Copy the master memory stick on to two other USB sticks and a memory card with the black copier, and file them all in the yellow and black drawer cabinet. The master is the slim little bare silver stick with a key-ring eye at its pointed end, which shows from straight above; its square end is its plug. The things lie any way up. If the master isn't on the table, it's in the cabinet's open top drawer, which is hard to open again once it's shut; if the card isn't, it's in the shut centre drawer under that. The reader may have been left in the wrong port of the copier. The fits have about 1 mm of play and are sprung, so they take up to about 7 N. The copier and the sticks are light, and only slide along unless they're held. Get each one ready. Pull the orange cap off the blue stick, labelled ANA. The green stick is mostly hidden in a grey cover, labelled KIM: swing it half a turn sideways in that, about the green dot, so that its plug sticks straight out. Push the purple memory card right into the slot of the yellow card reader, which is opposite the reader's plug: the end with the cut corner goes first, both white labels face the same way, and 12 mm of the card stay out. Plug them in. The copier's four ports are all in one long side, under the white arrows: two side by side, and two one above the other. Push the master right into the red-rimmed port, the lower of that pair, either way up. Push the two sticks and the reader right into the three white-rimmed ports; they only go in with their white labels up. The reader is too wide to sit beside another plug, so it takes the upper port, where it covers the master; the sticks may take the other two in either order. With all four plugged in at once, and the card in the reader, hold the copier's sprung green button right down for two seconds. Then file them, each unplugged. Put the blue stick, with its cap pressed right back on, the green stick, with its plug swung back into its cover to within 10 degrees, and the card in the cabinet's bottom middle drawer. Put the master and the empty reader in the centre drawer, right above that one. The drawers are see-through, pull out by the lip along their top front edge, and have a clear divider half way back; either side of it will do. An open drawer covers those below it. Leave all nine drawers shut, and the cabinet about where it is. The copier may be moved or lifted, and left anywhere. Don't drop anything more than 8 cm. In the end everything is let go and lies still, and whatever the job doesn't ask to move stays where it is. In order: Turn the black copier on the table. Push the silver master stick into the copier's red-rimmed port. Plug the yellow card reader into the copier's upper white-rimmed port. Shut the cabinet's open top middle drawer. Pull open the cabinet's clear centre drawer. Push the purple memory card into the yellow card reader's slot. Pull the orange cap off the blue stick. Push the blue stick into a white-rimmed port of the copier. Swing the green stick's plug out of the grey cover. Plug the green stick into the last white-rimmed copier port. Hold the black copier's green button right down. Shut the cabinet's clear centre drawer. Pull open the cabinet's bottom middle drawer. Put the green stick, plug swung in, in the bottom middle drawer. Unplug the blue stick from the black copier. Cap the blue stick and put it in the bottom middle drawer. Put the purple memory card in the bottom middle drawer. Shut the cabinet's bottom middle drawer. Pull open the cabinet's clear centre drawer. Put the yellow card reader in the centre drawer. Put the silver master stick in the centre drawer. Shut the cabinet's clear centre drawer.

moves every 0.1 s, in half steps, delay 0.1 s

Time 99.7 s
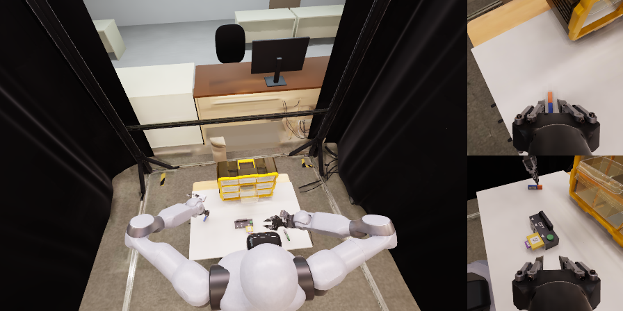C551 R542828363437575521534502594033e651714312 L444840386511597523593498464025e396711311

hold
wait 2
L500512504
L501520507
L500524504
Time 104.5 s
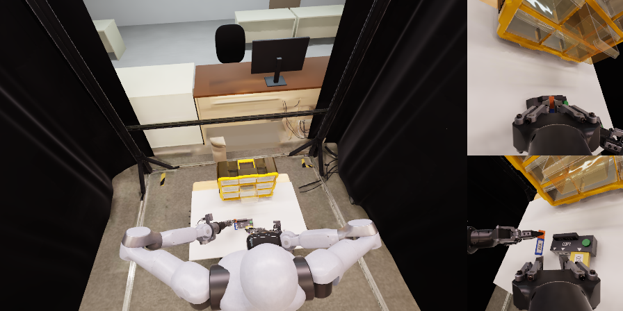C551 R513821352429558540570562534033e645732315 L498826368561564548574433496009e391719301

R490498498496506505500 L524494490499496491492e499520491
R491496501497506503500 L518494494500498494492
R492496499497504503500 L518492494502498494492
R492496499498504504500 L518494494502498494492
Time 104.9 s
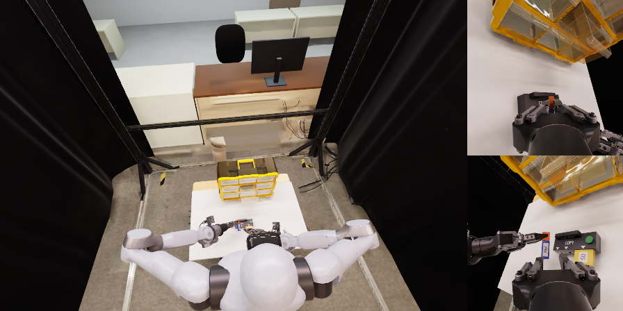C551 R511821351429558540570565530033e644734315 L501825366562561549571429497009e391722300

R494496500498506504500e499512493 L520494493500498494492
R494498498497504503500 L518494494500498494492
R496496500 L512496496
R498498504 L507498499
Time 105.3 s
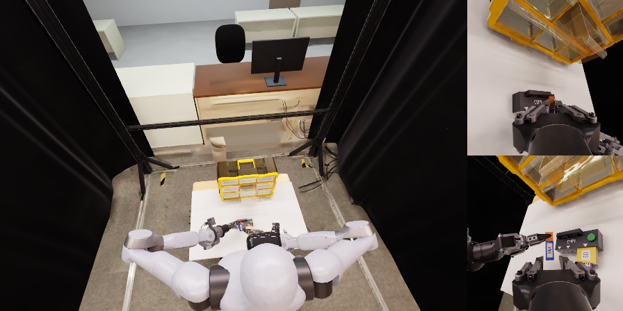C551 R510821351429557541569567527033e644735315 L504824365564558550568427498009e392723300

L504498500
L504498502
L504498500
hold
hold
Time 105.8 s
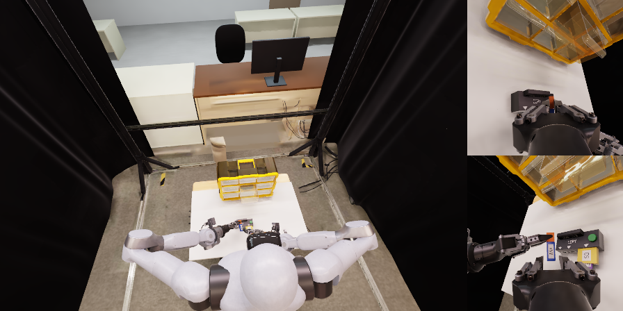C551 R510821351429557541569567527033e644736315 L505824365564558550568427498009e392723300

hold
R491508507
R485514511
R485516511
R489516511
R492512508
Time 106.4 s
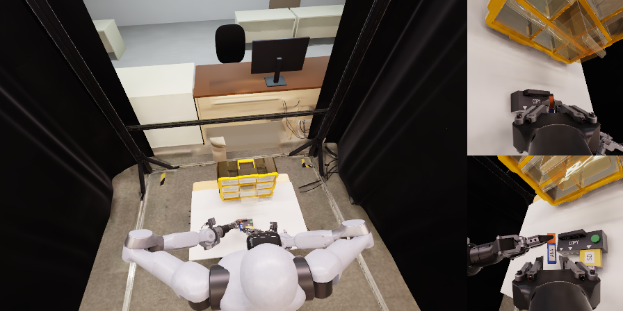C551 R507823353429557541569567527033e641738317 L505824365564558550568427498009e392723300

R494510508
R492510508
R491510507
R491510507
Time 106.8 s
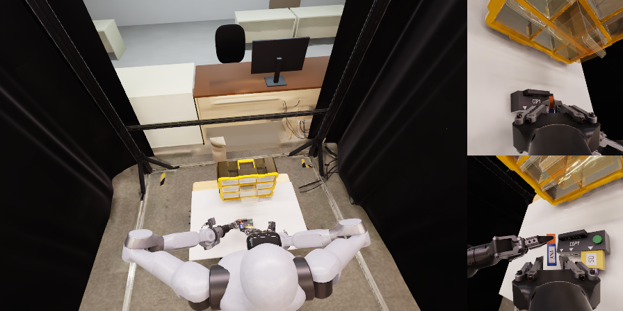C551 R505825354429557541569567527033e639740319 L505824365564558550568427498009e392723300

R496506505500502500476
R501502503500502500476
R502502501500500500484
R502502501500500500491
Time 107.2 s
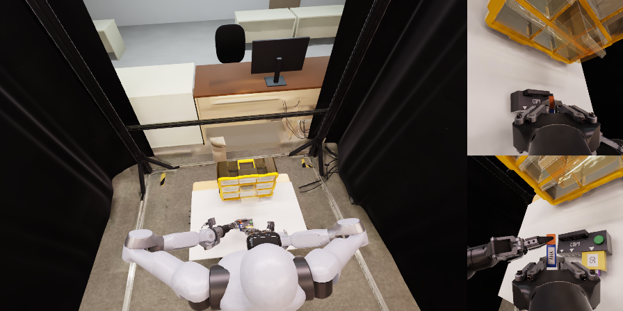C551 R504825355429557541569567527020e638741320 L505824365564558551568427498009e392723300

R502502501500500500491
R502500501500500500491
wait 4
L498498510
L496496520
L494496519
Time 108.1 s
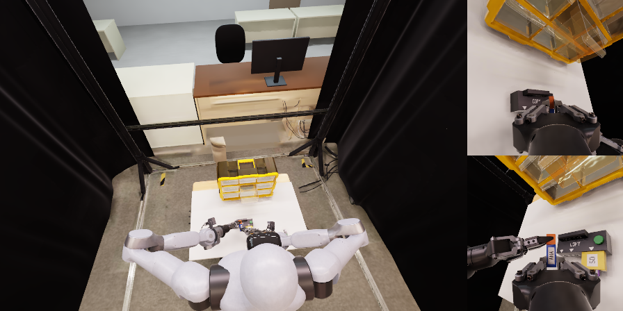C551 R504825355429557542569567527020e638741320 L505824366564558550568426498009e392723300

L493494523
L493494523
L492494525
L493496523
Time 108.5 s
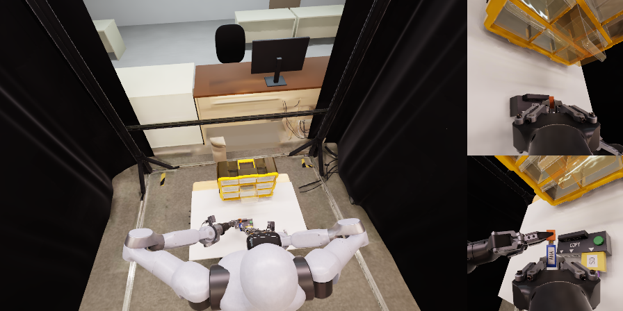C551 R504825355429557541569567527019e639741319 L504823369564558550568426498009e392723301

L494498519
L494496519
L495498513
L497500507
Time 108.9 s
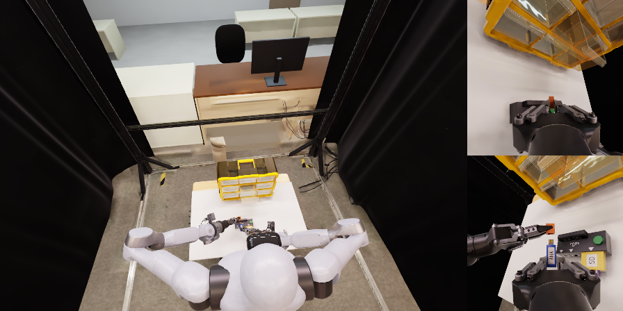C551 R504826355429557541569567527019e638741320 L504822372564558550568426498009e392722302

L497500503
L497500503
L497500503
L497500503
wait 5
R498514495499502487490 L487510495502512510492
R496528490497506471490 L477518488504524521492
R485524485496504468490 L467524491504526528492
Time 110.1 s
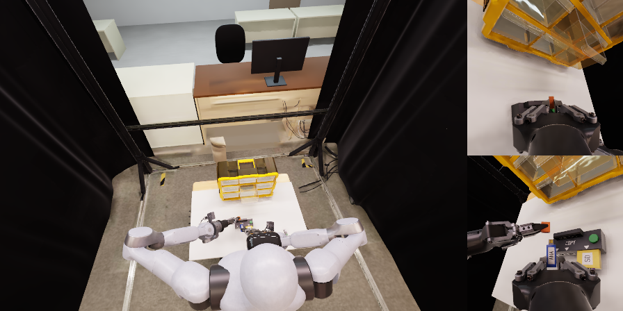C551 R505829355435563542575562524019e636742322 L502823371565560547571430493010e392721302

R483520484498504469490 L470522490504528526492
R486524488496504468490 L470522490504528526492
R485524485496504468490 L469522487504528526492
R488526493499504467490e426542532 L470522488504528526492
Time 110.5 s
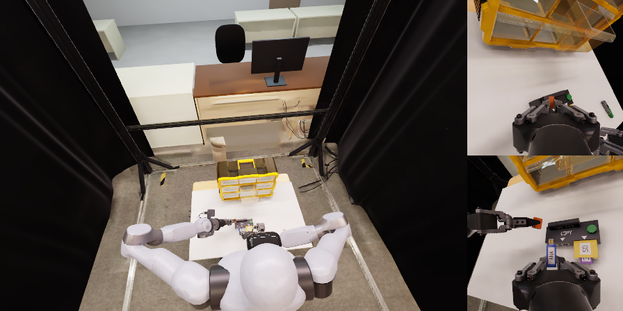C551 R503835350457580542590539519019e622749332 L495828368560572535580447473010e392716304

R488528493499506467490e420544525 L469522487504528528492
R490530492496506468490 L470522488504528528492e504492510
R489530491496506468490 L472520489504530526492e504496510
R491530496497506466490 L472520489503528523492
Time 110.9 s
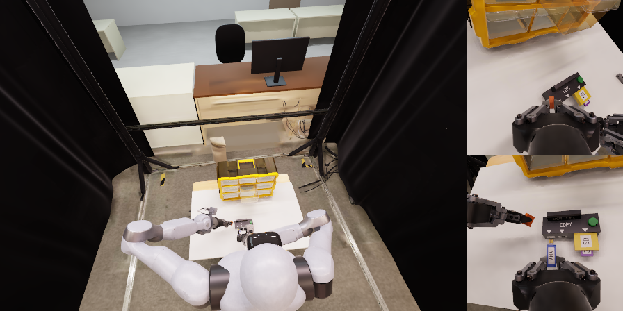C551 R502841348476588541597519516019e607755337 L489832366552581526582462457010e393713306

R489530495497506466490 L472520489503528525492
R493518501500504480490 L471522486504528526492
R496506505 L472522489504530526492
R505504504 L472524484503530525492
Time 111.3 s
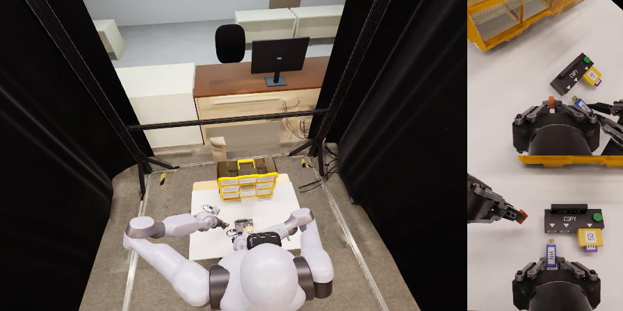C551 R501845347493591540599502513019e591759341 L483837363539590518575480438010e396711311

R503502503e493480517 L473522487504528526492
R501502503e490476520 L471522486503526525492
R499498508 L476520484502526522492e533472542
L485514489502518516492e531468539
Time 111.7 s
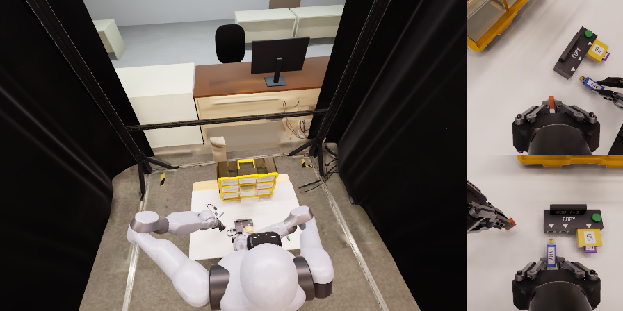C551 R501845347494591540599501513019e590757343 L478841361528595514566492425010e399708316

L489514495502510510492
Re490478518 L494518493500506504492
Re489474521 L496520494
L496518494498504504492e522490524
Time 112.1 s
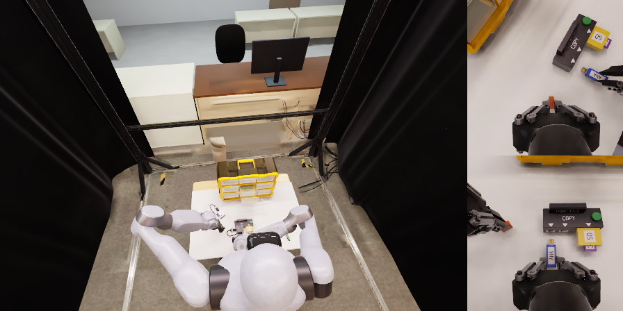C551 R501845347494591540599501512019e590755344 L476844361523596514561497421010e404705322

L496518494e527486529
L494514498500504504492
L493512497
Re489476517 L499508497
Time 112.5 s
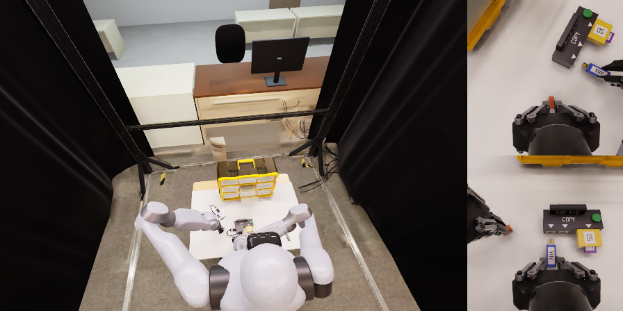C551 R501845347494591540599501512019e589754345 L476846360521597513559498420010e407704325

Re489478515 L499506497
L501504498e510494508
L501504498e510492508
hold
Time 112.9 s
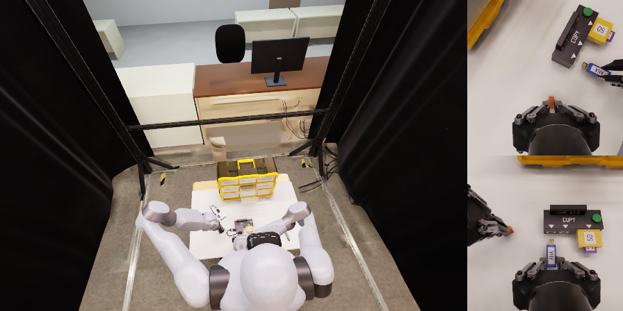C551 R501845347494591540599501513019e588752347 L476847360521597513559498420010e408704325

hold
hold
hold
hold
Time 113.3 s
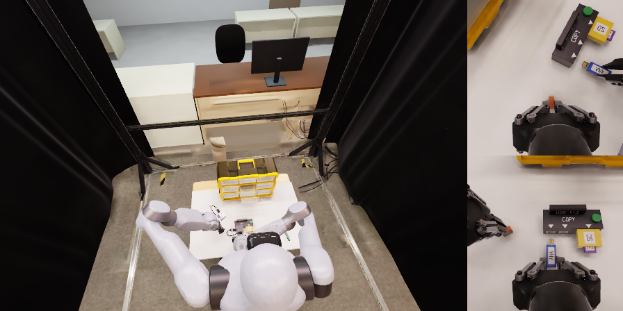C551 R501845347494591540599501512019e588752347 L475847360521597513559498419010e408704326

hold
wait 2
L500498500501500498516
L500498500501500498516
L499498497500500500513
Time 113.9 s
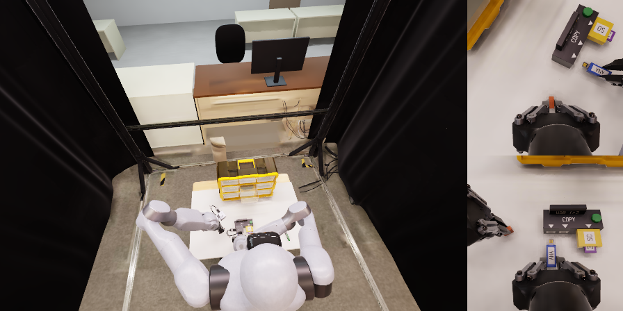C551 R501845347494591540599501512019e588751347 L475847360521597513559498420015e408703326

Le510488508
L500472496502502496500e498470495
L497448497502506494500
L508454506505512487500
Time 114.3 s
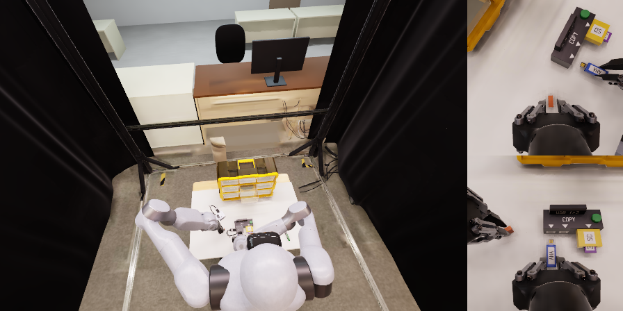C551 R501845347494591540599501512019e588751347 L475844359523596514558498419023e408700325

L524472514508518480500
L526488515510518476500
L526492522510518476500
L526494520508520475505
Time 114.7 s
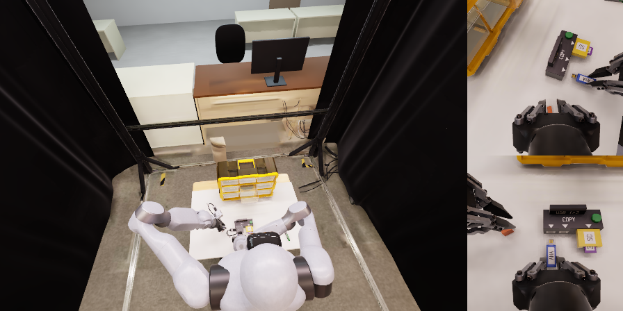C551 R501845347494591540599501512019e588751347 L481837362539591515546495411023e404698321

L526494522510520476505
L523494523510518476500e490528492
L528494520510520476500e493532495
L527492524510518476500
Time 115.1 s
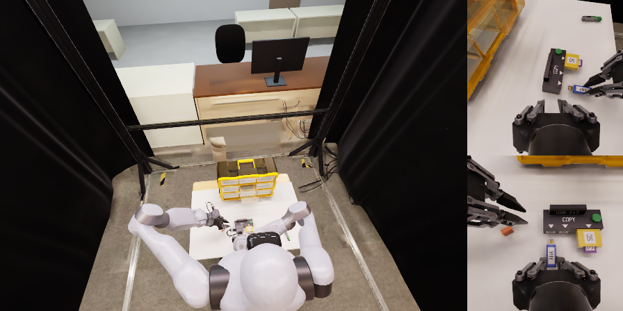C551 R501845347494591540599501512019e588751347 L489835366559579513529495404028e403702321

L522494520508514482500
L516496518506512485500
L511498511504508491500
L507500509503506493500
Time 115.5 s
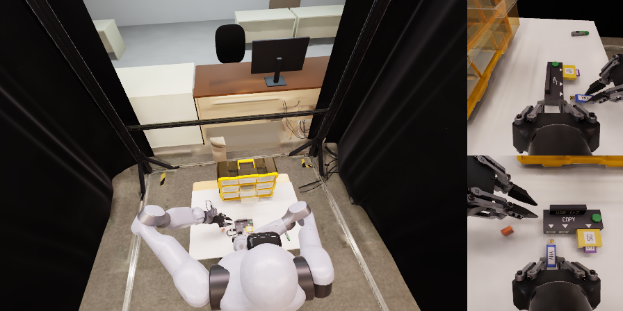C551 R501845347494591540599501512019e588751347 L492834369568572511520496402028e404706321

L512496507504506491500
L513496510504508491500
L513496510504508491500
L512496512504508491500
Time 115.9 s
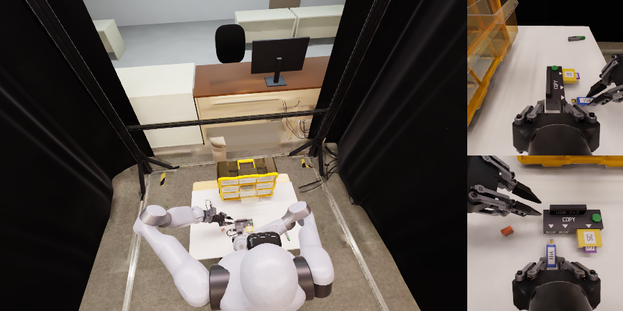C551 R501845347494591540599501512019e588751347 L494833370573568509515497401028e405709322

L508498506503506493500
L503500503
hold
hold
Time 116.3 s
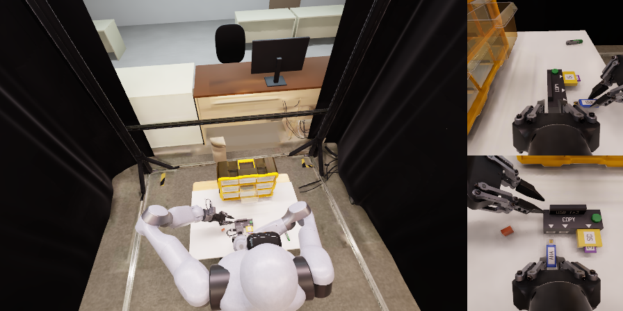C551 R501845347494591540599501512019e588751347 L496833371576565508512498401028e406711323

hold
R500504504 L512506503
R500506506 L518514503
R501506507 L521514502
R501506507 L516512504
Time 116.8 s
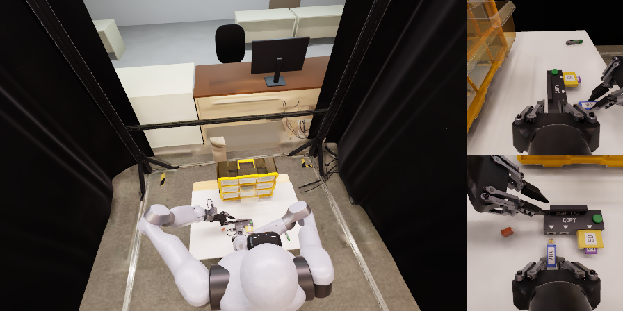C551 R501846348494591540599502512019e587751347 L498835371576564507511498401028e407712324

R500504504e496488509 L509508504
R502502505e495484511 L509508504500498500492
R501500509 L509510504500498500492
R500500511 L513510501500500500493
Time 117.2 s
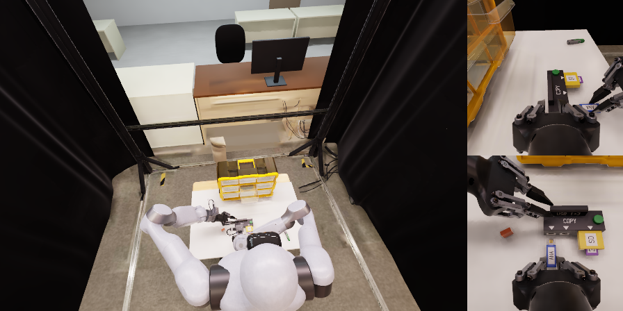C551 R501846349494592540599502512019e587750348 L500837371576564508512498401024e409714326

R501500509 L512510503
R500500506 L507506503
R500500504 L504502502500498500487
L499500502500498500487
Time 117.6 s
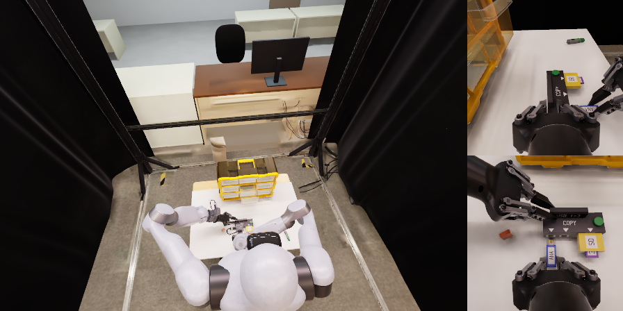C551 R501847350494591540599501513019e587749348 L502838372576565508511498401018e410715327

L500498500500500500492
L500498500500500500494
L500498500500500500494
L500500500500500500494
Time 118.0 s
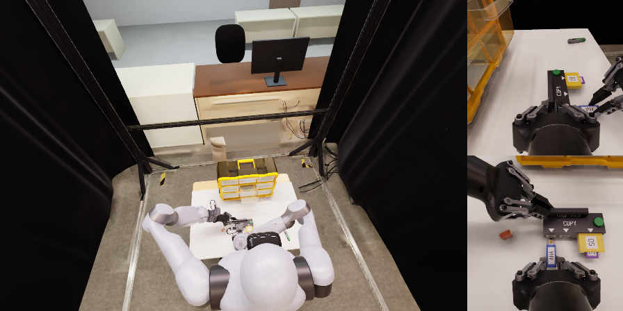C551 R501847350494591540599501512019e587749348 L502838372576565508512498401013e410715327

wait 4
R498500504
R497500507
R496500509
R496500509
R496500509
